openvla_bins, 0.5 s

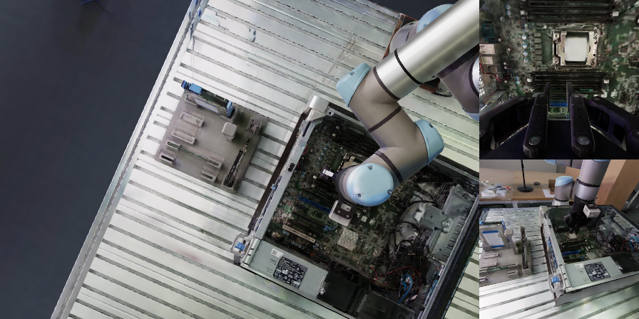R 237 56 1376, 0 4 100, 91 42 -1, 22. Camera 1494, 0 -4 -100

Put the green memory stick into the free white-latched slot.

119 125 106 128 128 128 64
